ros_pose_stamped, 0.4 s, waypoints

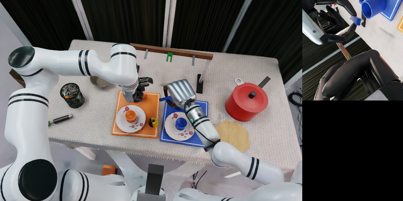R 383 -7 156, -1 63 -78, 83 44 35, 11, tips -19 103 109, -40 114 133, -37 79 86, -44 88 62, -63 86 55. L 405 65 215, 69 -64 -34, 10 55 -83, 24, tips 4 94 112, 25 117 141, 24 83 82, 40 84 70, 57 81 61. Camera 5 1 834, 47 7 -88, 15 -99 0
right_pose: {position: {x: 0.3825, y: -0.0069, z: 0.1555}, orientation: {x: -0.440, y: -0.833, z: -0.295, w: 0.159}}
right_gripper: {position: 0.0114}
right_thumb: {thumb_x: -0.0191, thumb_y: 0.1029, thumb_z: 0.1087}
right_index: {index_x: -0.0396, index_y: 0.1143, index_z: 0.1327}
right_middle: {middle_x: -0.0369, middle_y: 0.0789, middle_z: 0.0861}
right_ring: {ring_x: -0.0441, ring_y: 0.0876, ring_z: 0.0620}
right_little: {little_x: -0.0633, little_y: 0.0858, little_z: 0.0547}
left_pose: {position: {x: 0.4051, y: 0.0647, z: 0.2148}, orientation: {x: -0.134, y: 0.808, z: -0.453, w: 0.352}}
left_gripper: {position: 0.0245}
left_thumb: {thumb_x: 0.0043, thumb_y: 0.0944, thumb_z: 0.1120}
left_index: {index_x: 0.0248, index_y: 0.1168, index_z: 0.1407}
left_middle: {middle_x: 0.0242, middle_y: 0.0832, middle_z: 0.0817}
left_ring: {ring_x: 0.0399, ring_y: 0.0839, ring_z: 0.0699}
left_little: {little_x: 0.0571, little_y: 0.0814, little_z: 0.0608}

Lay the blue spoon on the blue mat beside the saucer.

right_pose: {position: {x: 0.3387, y: -0.0851, z: 0.1046}, orientation: {x: -0.250, y: -0.942, z: -0.177, w: 0.139}}
right_gripper: {position: 0.0000}
right_thumb: {thumb_x: -0.0193, thumb_y: 0.1028, thumb_z: 0.1090}
right_index: {index_x: -0.0397, index_y: 0.1143, index_z: 0.1327}
left_pose: {position: {x: 0.4051, y: 0.0647, z: 0.2148}, orientation: {x: -0.133, y: 0.808, z: -0.453, w: 0.352}}
left_gripper: {position: 0.0305}
left_thumb: {thumb_x: 0.0041, thumb_y: 0.0947, thumb_z: 0.1112}
left_index: {index_x: 0.0248, index_y: 0.1167, index_z: 0.1406}
left_middle: {middle_x: 0.0241, middle_y: 0.0832, middle_z: 0.0816}
